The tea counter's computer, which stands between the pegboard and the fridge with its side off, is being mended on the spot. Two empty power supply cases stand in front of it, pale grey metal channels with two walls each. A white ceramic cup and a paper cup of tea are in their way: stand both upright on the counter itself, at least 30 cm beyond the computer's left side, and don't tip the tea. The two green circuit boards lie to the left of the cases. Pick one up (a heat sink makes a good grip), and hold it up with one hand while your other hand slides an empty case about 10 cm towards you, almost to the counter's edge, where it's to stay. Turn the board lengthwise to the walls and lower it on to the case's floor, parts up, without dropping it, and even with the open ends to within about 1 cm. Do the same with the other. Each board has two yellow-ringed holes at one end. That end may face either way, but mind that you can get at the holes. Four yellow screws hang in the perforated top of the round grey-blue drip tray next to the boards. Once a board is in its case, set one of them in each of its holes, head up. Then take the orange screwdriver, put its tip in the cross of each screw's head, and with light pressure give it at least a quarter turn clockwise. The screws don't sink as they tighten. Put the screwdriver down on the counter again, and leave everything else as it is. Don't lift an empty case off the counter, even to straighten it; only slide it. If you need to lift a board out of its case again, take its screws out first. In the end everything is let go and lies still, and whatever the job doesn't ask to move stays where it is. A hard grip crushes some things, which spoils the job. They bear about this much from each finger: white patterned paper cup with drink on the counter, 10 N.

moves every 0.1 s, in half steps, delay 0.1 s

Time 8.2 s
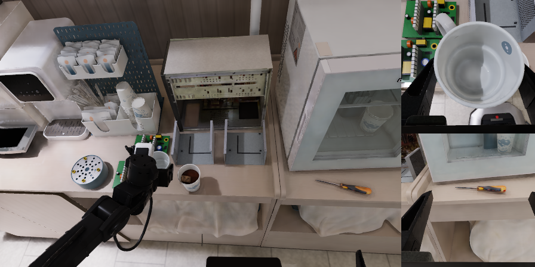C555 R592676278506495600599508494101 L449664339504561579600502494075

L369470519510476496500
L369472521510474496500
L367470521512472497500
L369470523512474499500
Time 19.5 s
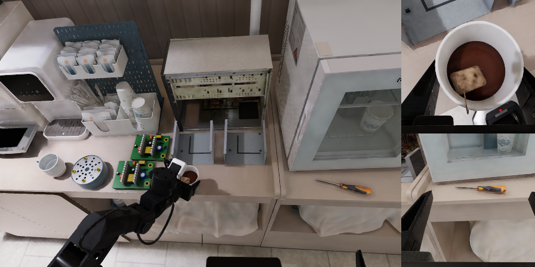C555 R592676278506495600599508494101 L474694342538561569587500452067

L436370535510480496500
L424372538508476496500
L410384541506472498500
L402394543508470498500
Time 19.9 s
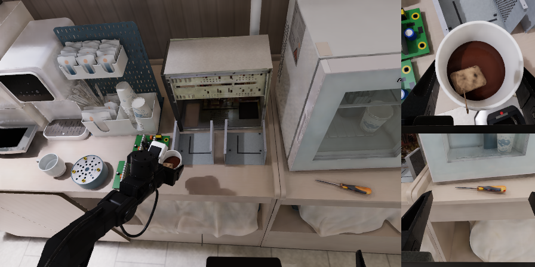C555 R592676278506495600599508494101 L461674347529560574593500464067

L390412546508468498500
L382426548506466498500
L374446548504462500500
L372460550504462500500
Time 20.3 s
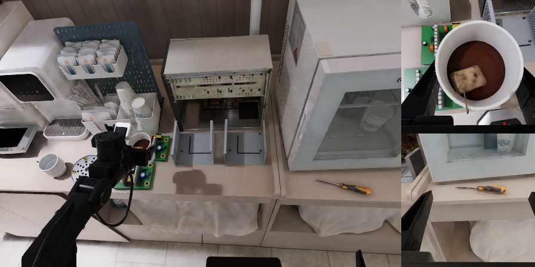C555 R592676278506495600599508494101 L440660355512559580599500485067

L370478551502462500500
L366484551504462500500
L368494551504462500500
L366502549504460500500
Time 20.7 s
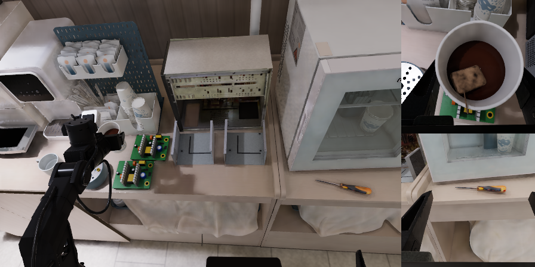C555 R592676278506495600599508494101 L415657364492558581599500510067

L370516549502462502500
L372526546502464502500
L378542546504466500500
L382554544504466500500
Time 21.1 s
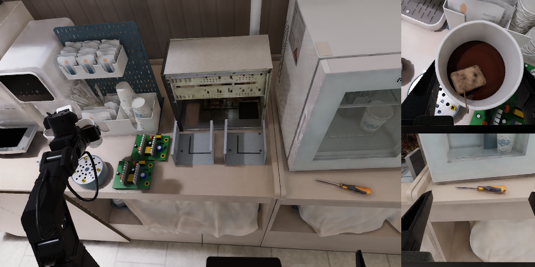C555 R592676278506495600599508494101 L388663373470558575593500537067

L394574537502470502500
L404586535502472502500
L415596530502476500500
L423600526500478500500
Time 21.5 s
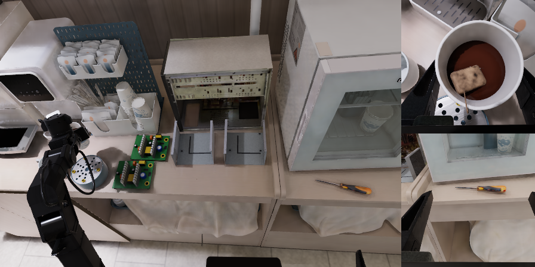C555 R592676278506495600599508494101 L371677380457557569585500553067

L451590516500486500500
L474578507500492500500
L490546504
L496528502
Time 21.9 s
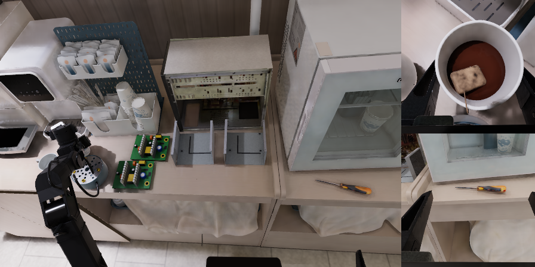C555 R592676278506495600599508494101 L363695382452559564580500560067

L498506502
hold
hold
hold
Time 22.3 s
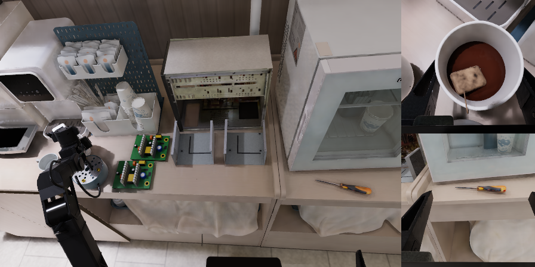C555 R592676278506495600599508494101 L362696383451558565580500560067

L498502500500500500525
L498500500500500500525
L500500500500500500515
hold
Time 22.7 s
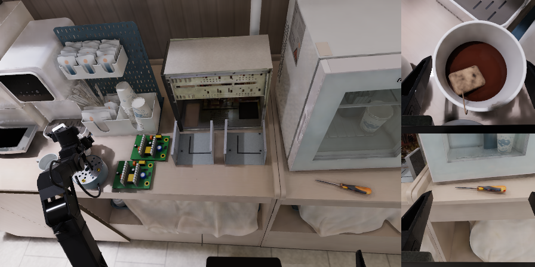C555 R592676278506495600599508494101 L362696383451558565580500560090

hold
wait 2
R488490509496490498492 L504482496
R475482517490480499492 L506462492
R452470532482464495480 L515426481
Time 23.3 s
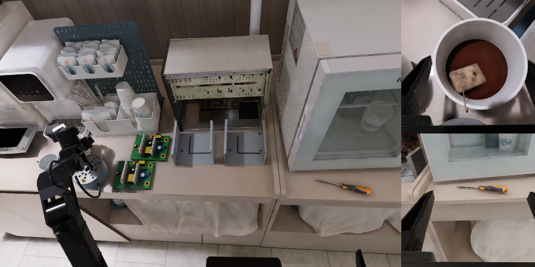C555 R591675279501498600600508499094 L363696381451560564580501560091

R436460541478454493484 L523394477
R442468537482462493484 L560410461496516500489
R453478526488472495492 L596442449488530497489
R481488517494490496494 L625490438476538493480
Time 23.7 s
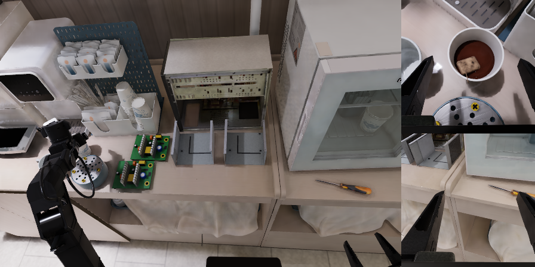C555 R580670285476510597597505523074 L369681375454560566583501556084

R487492511496494498500 L631516435472540491486
R492494506498496498500 L633524435472542491479
R492494504 L633524433472544491486
R482494509498492498494 L633518433474544491479
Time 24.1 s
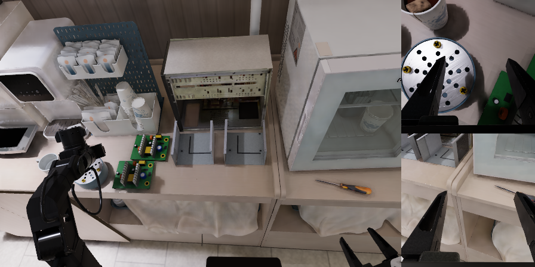C555 R578669287472513595596505528071 L397684362479576562596504527055

R473492511496486496494 L631518435474542491485
R457490516492480494489 L621518440474540493481
R445488519492476492492 L611516444476538493488
R419490518490466493486 L573520472486524495492
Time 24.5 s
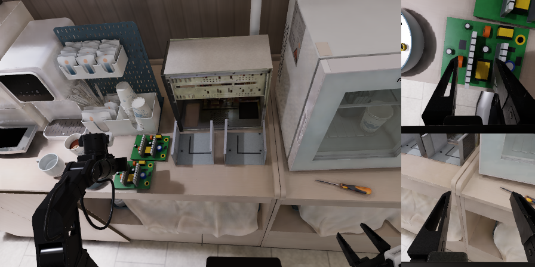C555 R571667290462518591592503538058 L420688350499587550600501500030

R417494522488466491489 L540526498494512498500
R413500518487466489485 L514520505
R417502520487470489490 L506514502
R411508524490476491488
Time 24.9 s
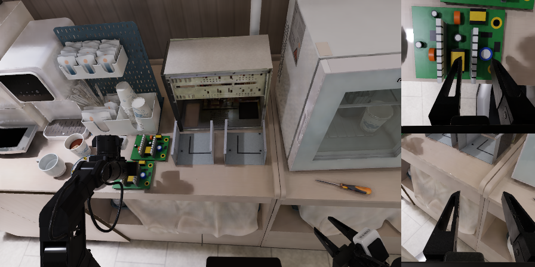C555 R555667293445529578582501557040 L425690349502588548600500495028

R412512532492486490492
R405528555492502492493
R400536577492516494500
R400548591492526494500
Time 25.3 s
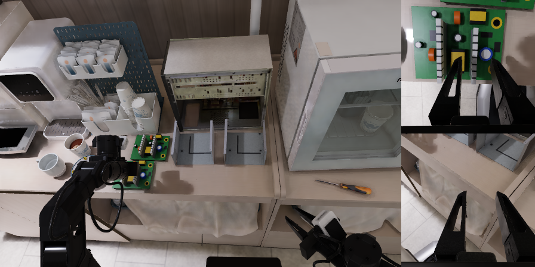C555 R539671304447535578583501556030 L425690350502588548600500495028

R403548597494532496500
R401548601494534496500
R397548603494536498500
R397548605494536498500
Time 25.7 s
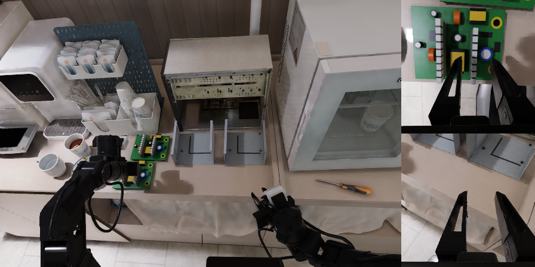C555 R521679324469539587594501533030 L425691350502588548600500494028

R399548605494536496500
R407542597496534498500
R412534588498530498500
R428528574498524498500
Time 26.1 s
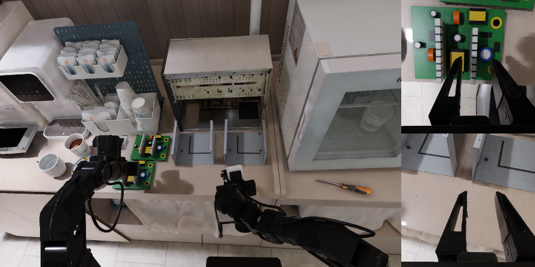C555 R506688341489543590599500511030 L425691350502588548600500494028

R439522563498520500500
R454516548500516500500
R462510538500514502500
R479504521500508502500
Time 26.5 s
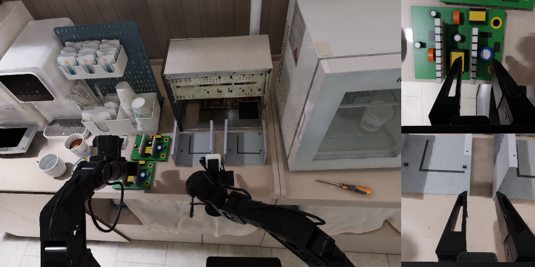C555 R495693353503544590600500497030 L425691350502588548600500494028

R490500508
R500496502
R500496502
hold
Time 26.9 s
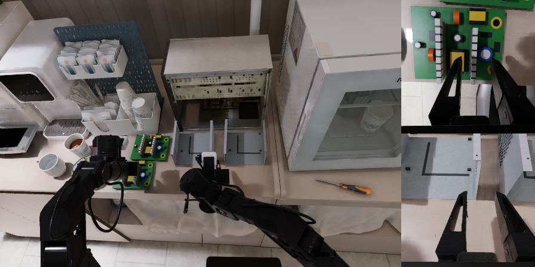C555 R494693354504544590600500496030 L425691350502588548600500494028

hold
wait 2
L500512506
L501526512
L501540512
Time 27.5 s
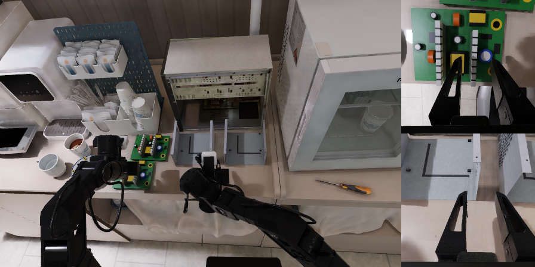C555 R494693354504544590600500496030 L425692351502588548600500494028

L500544510
L500538508
L500532506
L500516502
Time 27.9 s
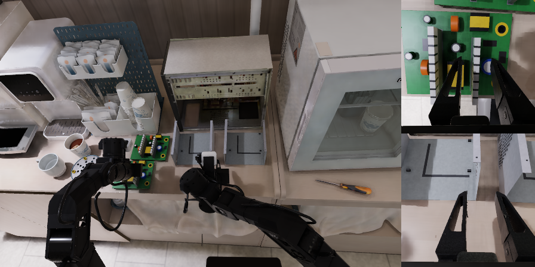C555 R494693354504544590600500496030 L425700353503588548600500494028

L500506500
L500500500500500498472
L500498500500500498472
L500498500500500500485
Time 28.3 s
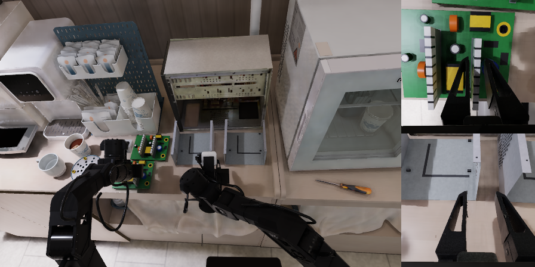C555 R494693354504544590600500496030 L425701353503588547600500494006

L500498502500500500495
L500500500500500500495
L500500498500500500495
L500500500
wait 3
R501508512 L500482494
R499514524 L497464488
R500522534 L499446484500502500495
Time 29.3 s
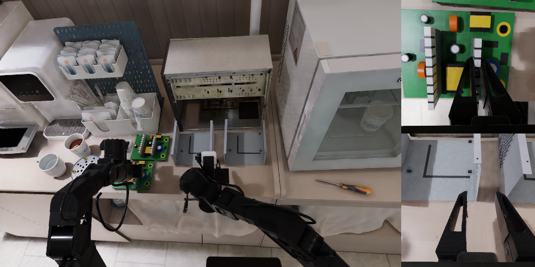C555 R493693355504544590600500496030 L425700352503589546600500494006

R502524538 L502426494506506500495
R502520536 L502416506510516500495
R502516532 L504420506510524500495
R499514530 L500434506508528500495
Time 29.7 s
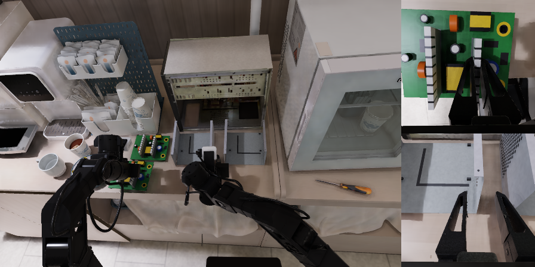C555 R494697361504544590600500495030 L427691348507590543599499485006

R499514528 L500442506508530500495
R501510518500502500484 L498444506508534500495
R500506506500502500484 L498448506508540500495
R498502500500500500477 L498454506506536500495
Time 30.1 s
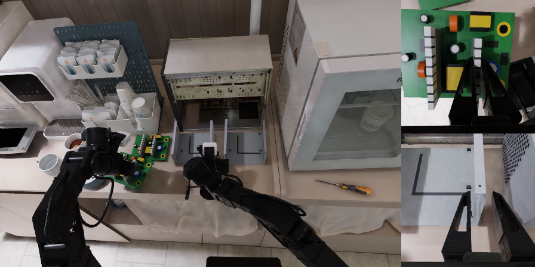C555 R494699365505544590600500495019 L428682347518590540592499461006

R498500500500500500484 L498460508506530500495
L498462506506536498495
L498460506506544498495
L496464508506534500495
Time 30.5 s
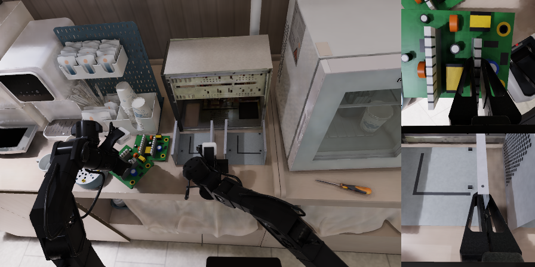C555 R494699365505544590600500495003 L428676346531589532575498433006

L499470510506522500495
L500480506506512500495
L498486506506504500495
L498490504
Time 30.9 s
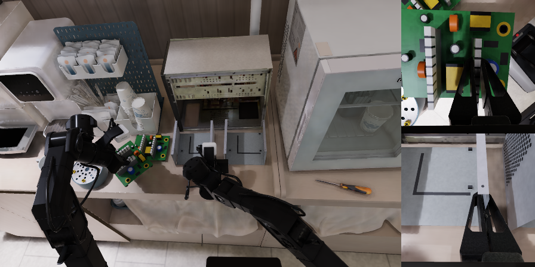C555 R494699365505544590600500495003 L428674347534589530568499426006

L498490504
L500490504
L500490504
L500490504
L500492504
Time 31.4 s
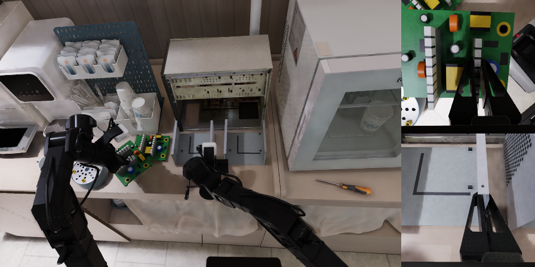C555 R494699365505544590600500495003 L428673347535589530567499426006

L500494502
hold
hold
hold
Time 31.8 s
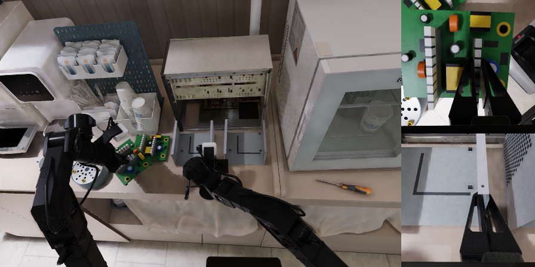C555 R494699365505544590600500495003 L428672347535588531567500426006

hold
R501502488
R501504476
R500506460
R497506446
R493504438498496500498
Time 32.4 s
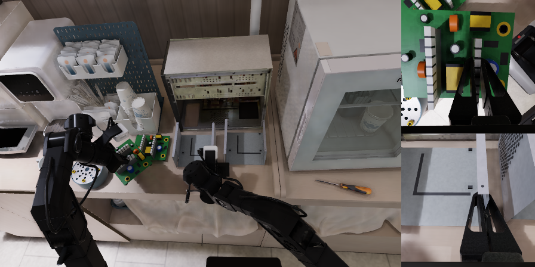C555 R495699362506543590600500493003 L428672347535588531567500426006

R493504436
R493504440
R493504440
R495504440
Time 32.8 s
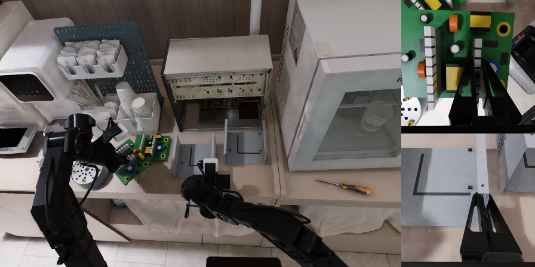C555 R494699351506543590600500494003 L428672347535588531567500426006

R495504442498494500498
R496504454
R496504464
R497504478
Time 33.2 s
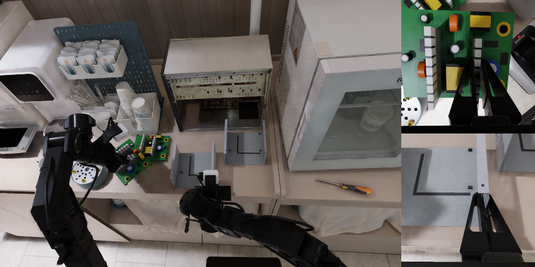C555 R494699342505543590600500495003 L428672347535588531567500426006

R495504488
R496504494
R496504494
R496504494
R496504494
R496504494
R496504494
R498504496
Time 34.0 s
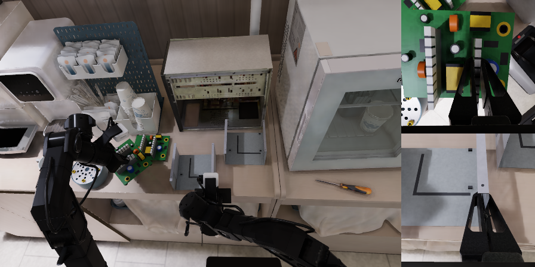C555 R494699341505543590600500495003 L428672347535588531567500426006

R498502498
hold
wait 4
R498502500498500500514
R498502500498500500512
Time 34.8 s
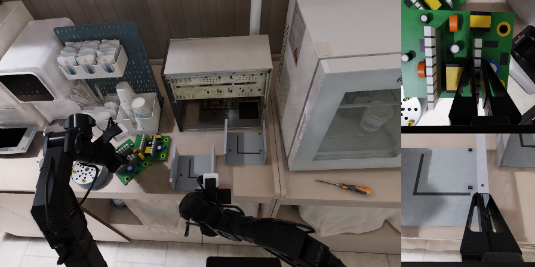C555 R494699340504544590600500496004 L428672347535588531567500426006

R502498502502502498509
R508490508504504500500
R506490506
R504490504
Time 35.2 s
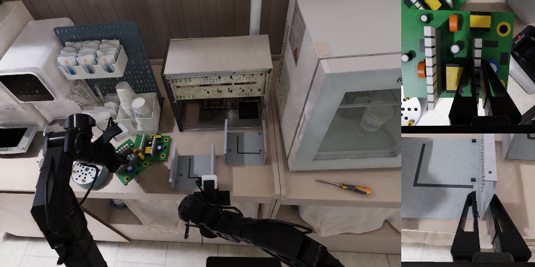C555 R493701339503545589600499497013 L428672347535588531567500426006

R504492504502502500510
R502492504502502500510
R501486484500500500506 L520500493500510500495
R500478464 L539500486500520500495
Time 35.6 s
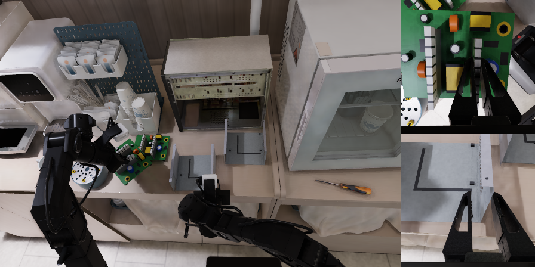C555 R493700339504544590600499496022 L428672347535588531567500426006

R499466438 L573502472498538500495
R498460420 L602506463496552498495
R525474445 L618506460496560498495
R553486477500500498500 L618506460496560500495
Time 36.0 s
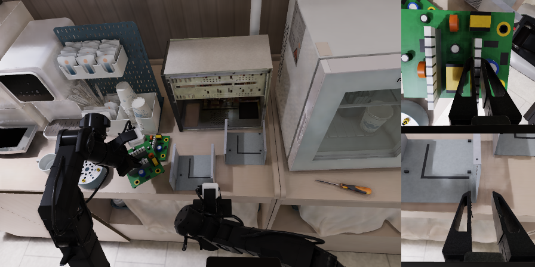C555 R494693329503544590600500496023 L442672342542588522544501410006

R576500506 L614508462496558500495
R581506516 L610508462496558500495
R583506526498504500500 L585508472498544500495
R588506532 L563506479498530500495
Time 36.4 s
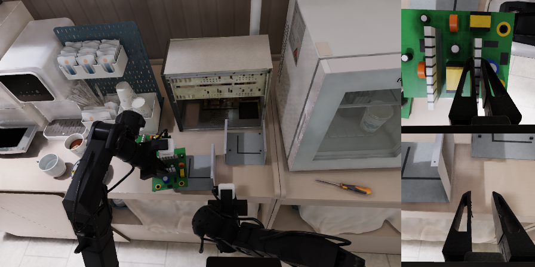C555 R507692329504544590600500495023 L463673336547588504506501400006

R580506534500504500506 L531504488496516500495
R574506530500504498506 L510504496496506500495
R572506534 L500506500
R576504540498502500500 L500506498
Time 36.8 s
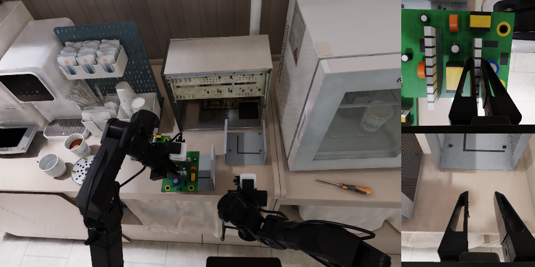C555 R521692336506543590600499493028 L469673334547588498495501400006

R574504548 L500506498
R569504551500504500500 L500506498
R552506545 L500504498
R540504540498504500500
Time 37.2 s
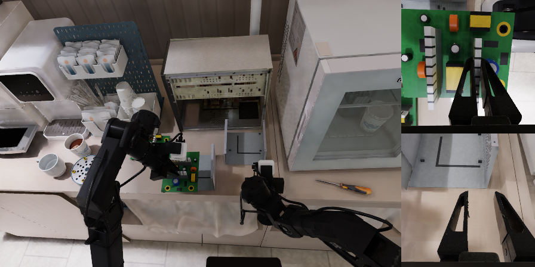C555 R535692347508543590600500491028 L469673333547588497495499400006

R519504523
R506504510
R498506500
R496506498
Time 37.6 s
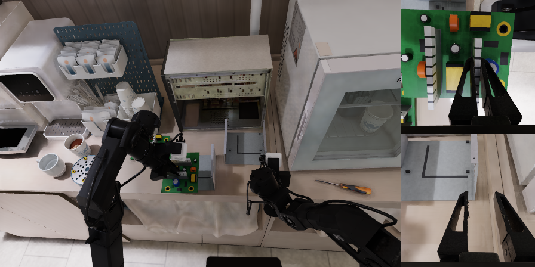C555 R539692349509544589599500490028 L469673333547588497495499400006

R498504500
R498504500
R498504500
hold
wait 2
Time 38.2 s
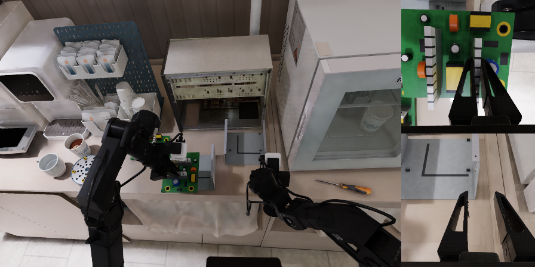C555 R538693349509544589600500490028 L469673333547588497495499400006

hold
L514502497
L526500497
L532504500502502500495
L534508502
L519518517
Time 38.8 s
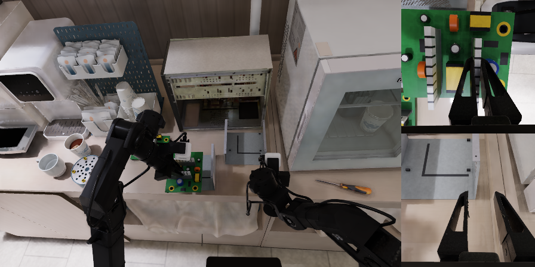C555 R538693349509544589600500490028 L473673334547588498496500400006

L507524526
L504528532
L504528532
L502532536
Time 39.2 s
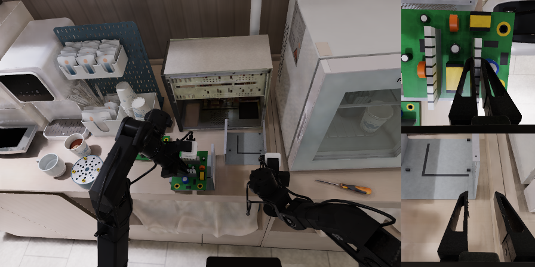C555 R538693349509544589600500490028 L476679338547588497495499400006

L500534536
L500540536
L502544536
L501546528
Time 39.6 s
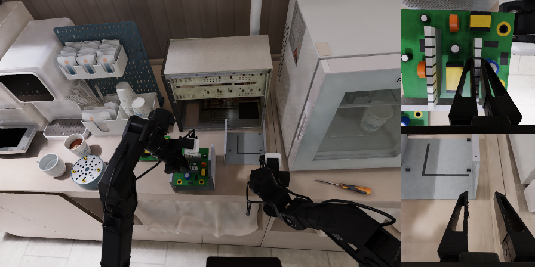C555 R538693349509544589600500490028 L476686345547588497495500400006

L501548520
L498548506
L498546500
L498538496
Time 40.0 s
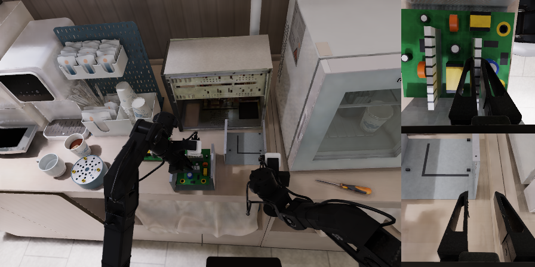C555 R538693349509544589600500490028 L476696348547588497495499400006

L498530498
L498520498
L500514498
L500508498
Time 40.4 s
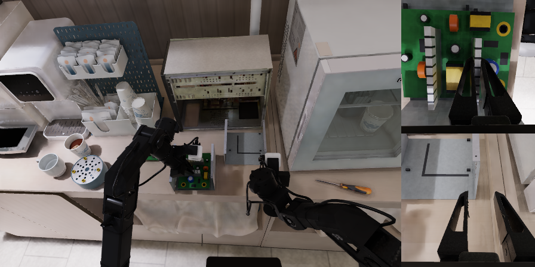C555 R538693349509544589600500490028 L476700348547588497495500400006

L500506500
L500506500
L500506500
L500506500
L500506500
L500506500
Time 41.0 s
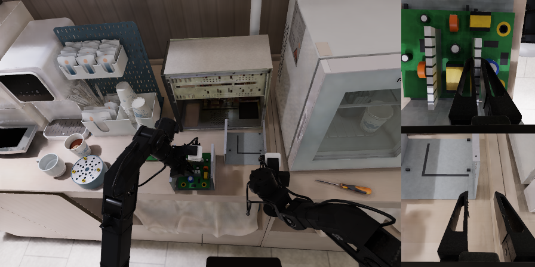C555 R538693349509544589600500490028 L476700348547588498495501400006

L500504500
hold
L500506498
L500508496
